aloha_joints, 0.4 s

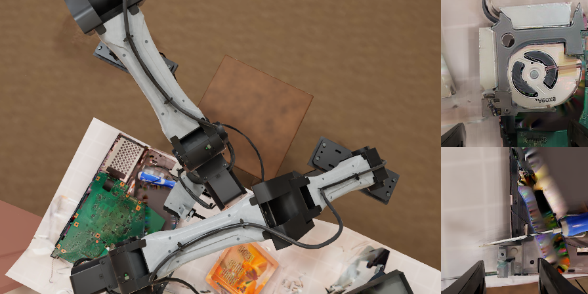R joints 62 107 75 -51 14 60, 209 -9 53, 27 -1 -96, 1 -100 2, 42. L joints -41 146 134 -66 -13 -41, 432 -21 44, 31 3 -95, 1 -100 -3, 76. Camera 224 59 791, -15 -8 -99, -46 89 0
[-0.722, 2.542, 2.345, -1.152, -0.232, -0.709, 0.77, 1.074, 1.867, 1.305, -0.892, 0.246, 1.046, 0.42]

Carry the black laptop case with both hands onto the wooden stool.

[-0.722, 2.531, 2.253, -1.054, -0.234, -0.699, 0.77, 1.077, 1.891, 1.232, -0.789, 0.247, 1.048, 0.41]
